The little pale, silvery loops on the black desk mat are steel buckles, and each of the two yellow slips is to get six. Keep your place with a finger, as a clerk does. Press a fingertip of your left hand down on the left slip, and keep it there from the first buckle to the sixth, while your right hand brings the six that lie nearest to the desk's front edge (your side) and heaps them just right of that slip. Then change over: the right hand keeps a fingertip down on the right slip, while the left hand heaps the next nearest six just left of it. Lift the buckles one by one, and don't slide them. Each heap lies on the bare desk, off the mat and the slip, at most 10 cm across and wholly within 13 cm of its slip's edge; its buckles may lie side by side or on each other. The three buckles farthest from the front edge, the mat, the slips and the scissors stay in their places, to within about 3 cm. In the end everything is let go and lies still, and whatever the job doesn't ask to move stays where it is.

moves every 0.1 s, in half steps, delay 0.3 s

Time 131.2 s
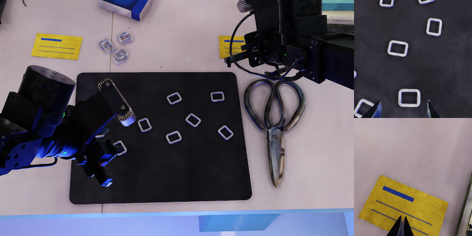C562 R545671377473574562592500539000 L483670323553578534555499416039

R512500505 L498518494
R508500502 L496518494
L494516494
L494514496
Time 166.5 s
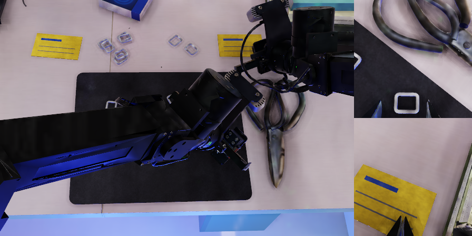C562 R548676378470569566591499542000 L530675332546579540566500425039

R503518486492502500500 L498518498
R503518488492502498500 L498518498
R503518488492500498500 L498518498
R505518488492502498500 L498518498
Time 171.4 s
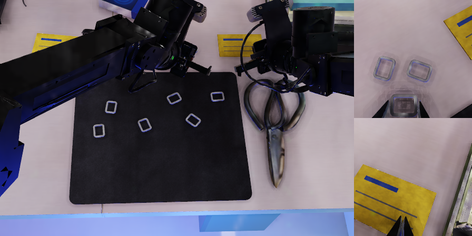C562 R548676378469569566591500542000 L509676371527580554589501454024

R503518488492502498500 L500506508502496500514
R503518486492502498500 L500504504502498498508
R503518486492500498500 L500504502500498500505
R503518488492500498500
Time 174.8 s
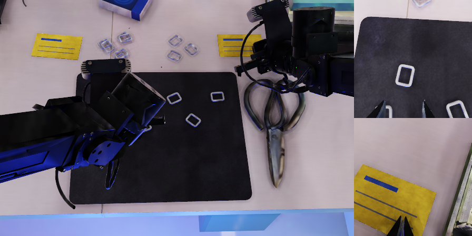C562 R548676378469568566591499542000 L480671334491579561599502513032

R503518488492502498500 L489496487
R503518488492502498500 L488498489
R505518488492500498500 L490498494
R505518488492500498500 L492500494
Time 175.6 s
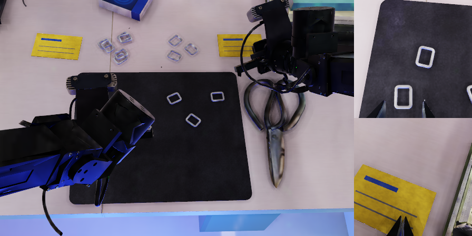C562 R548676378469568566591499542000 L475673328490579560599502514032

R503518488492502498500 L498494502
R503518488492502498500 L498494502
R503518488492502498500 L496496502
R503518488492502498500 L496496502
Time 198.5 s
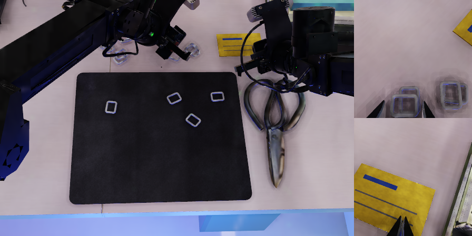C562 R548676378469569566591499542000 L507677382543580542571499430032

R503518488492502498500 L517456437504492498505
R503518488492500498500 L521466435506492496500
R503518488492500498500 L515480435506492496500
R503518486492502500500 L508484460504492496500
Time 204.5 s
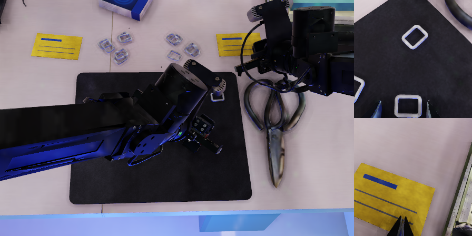C562 R548676378469569566591500542000 L516677338537579549580500439039

R503518486492502498500
R503518488492502498500
R503518488492502498500
R503518488492502498500 L500504498500500500461
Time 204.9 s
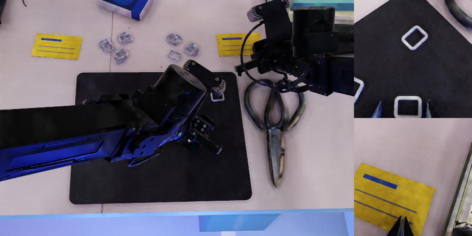C562 R548676378469569566591500542000 L516677338537579549580500439039

R503518488492502498500 L500502500500500500461
R503518488492502498500 L500502500500500500475
R503518488492502498500 L500502500500500500477
R503518488492502498500 L500502500500500500477
R503518486492500498500 L500502500500500500477
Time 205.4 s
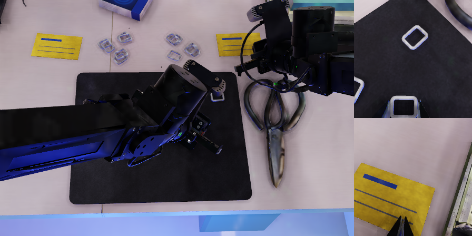C562 R548676378470569566591499542000 L516677338537579549580500439024

R503518486492500498500
R503518488492502500500
R503518488492502500500
R503518488492502500500
R503518488492500498500
R503518486492500498500
R503518486492502498500
R503518488492502500500
R503518488492502500500 L500488500
R503518488492500498500 L500476498
R503518488492500498500 L495464516
R503518486492502498500 L494448534
R503518486492502500500 L491456556
R503518488492502500500 L483472569
R503518488492500498500 L481488563
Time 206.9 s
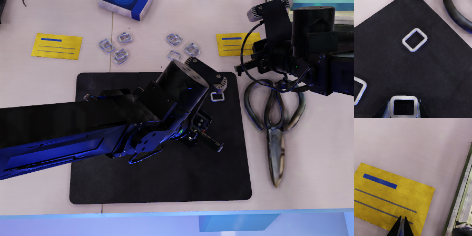C562 R548676378469569566591500542000 L516672342538579549579500439024

R503518488492500498500 L483500559
R503518486492502498500 L485500565
R503518486492502500500 L487500559
R503518488492502498500 L487504555
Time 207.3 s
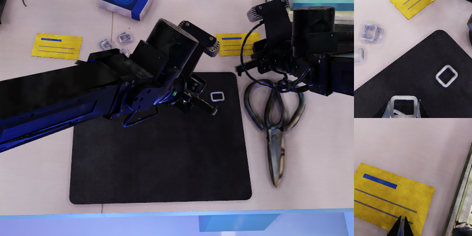C562 R548676378469569566591500542000 L512669354537578550581500441024

R503518488492502498500 L488508551
R503518488492502498500 L490510544
R503518486492502498500 L492506534
R503518486492500498500 L497500522
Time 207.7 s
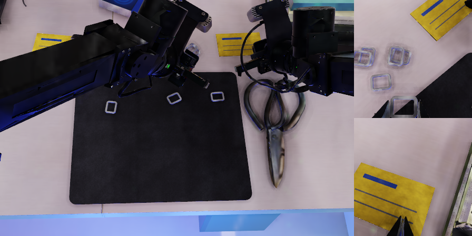C562 R548676378469569566591500542000 L510671366537579550581500441024

R503518488492500498500 L499504514
R503518488492502500500 L500510510
R503518486492502500500 L498512510498502502490
R503518488492502498500 L500508510
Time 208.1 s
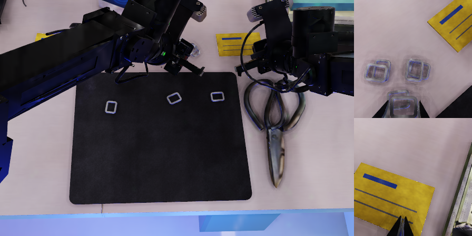C562 R548676378469569566591500542000 L509673371537579549580500440024

R503518488492500498500 L498506510
R503518488492500498500 L498508508
R503518488492502498500 L500504508
R503518488492502500500 L500500506502502500514
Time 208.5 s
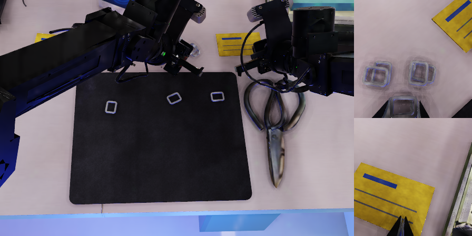C562 R548676378469569566591500542000 L508677373536580548580500440024

R503518488492502500500 L500500502502502500508
R503518488492502498500 L500500502500502500505
R503518486492500498500
R503518488492500498500
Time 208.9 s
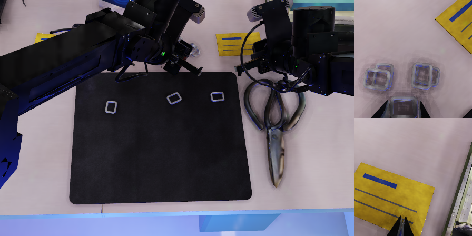C562 R548676378469569566591500542000 L508677373536580548580500440032

R503518488492502498500 L500496502
R503518486492502500500 L500496500
R503518488492502498500
R503518488492502498500
R503518488492502498500
R503518488492502498500
R502492492496500500500 L500484500
R500468498498500500500 L500472500
R507456482 L491452488
R515444473 L479438475
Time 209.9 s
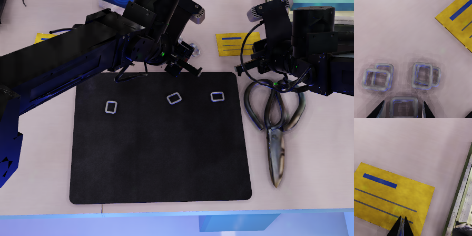C562 R548676377470570565591500542000 L508677373536580547579500439032

R520444467506500500540 L470442463502500498538
R518454465506498502540 L468460458502500498538
R514464469506498502540 L472474465502500498525
R509466476506498502539 L479476475504500498507
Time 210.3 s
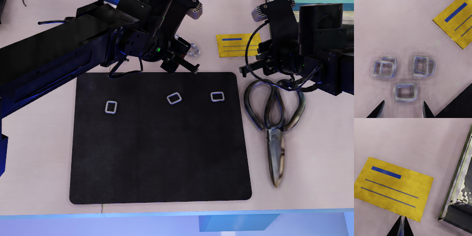C562 R550669370471571563591500542020 L504668368536580547579500439054

R507472488506500502526 L487478485
R502474490506498502511 L489480487
R502476490 L489484487
R502474492 L490484490
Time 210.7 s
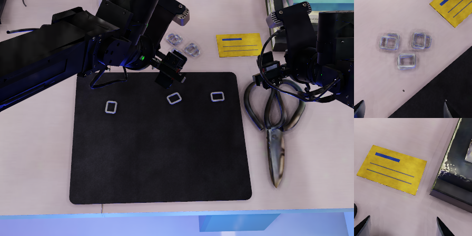C562 R554666365471571564591500541068 L500666362537580547579500439069

R502476496 L492486492
R502478496 L492486492
R502478494 L492486492
R500478494 L492486492
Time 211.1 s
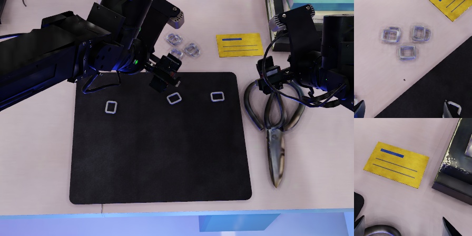C562 R554664363470571564591500542069 L498664360537580548579500439069

R500480498 L494486494
R498482502 L498490498
R498484506 L500490502
R496484506 L502492502
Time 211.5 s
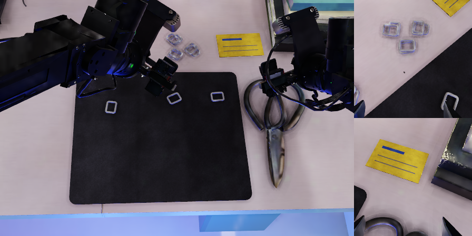C562 R555663361470571564591500542069 L497663358537580548579500439069

R496482506 L502492502
R498482506 L502492502
R498482506 L502492502
R496484506 L500492502
R496484506 L500492502
R498482508 L500496500
R498482508
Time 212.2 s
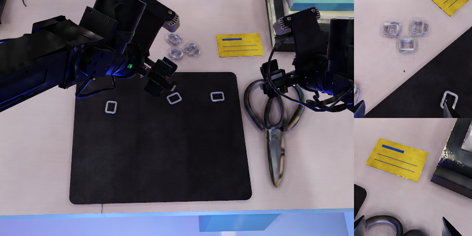C562 R555664361470571564591500542069 L497663358537579548579500439069

R496482508
R496482508
R496482508 L500496502
R498482508
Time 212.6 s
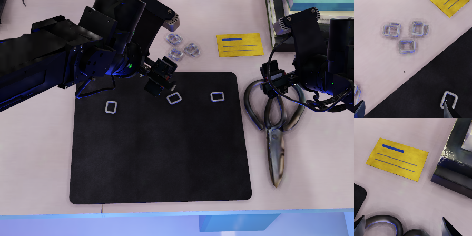C562 R555663361470571564591500542069 L497663358537579548579500439069

R498482508
R498484506
R498484506
R496486508
R498488506
R498486506
R498486508
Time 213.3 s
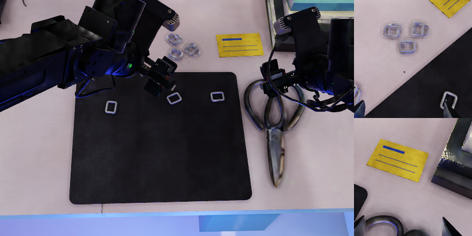C562 R555663361470571564591500542069 L497663358537579548579500439069

R498486508
R498486506
R498486506
R498486508
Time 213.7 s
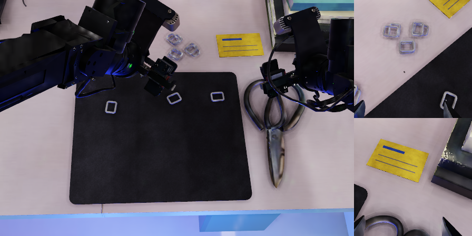C562 R555663361470571564591500542069 L497662358537579548579500439069

R500488508
R500486506
R498486506
R498488506
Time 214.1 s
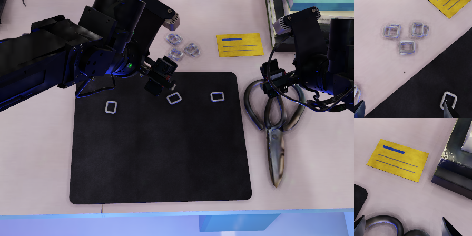C562 R555663361470571564591500542069 L497662358537579548579500439069

R498486506
R498486508
R498488506
R498488506
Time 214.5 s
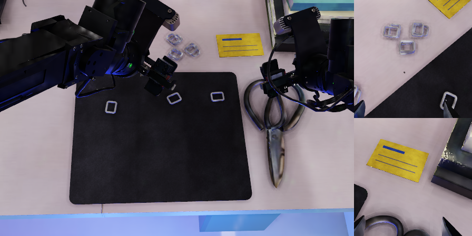C562 R555663361470571564591500542069 L497662358537579548579500439069

R498486506
R498486506
done
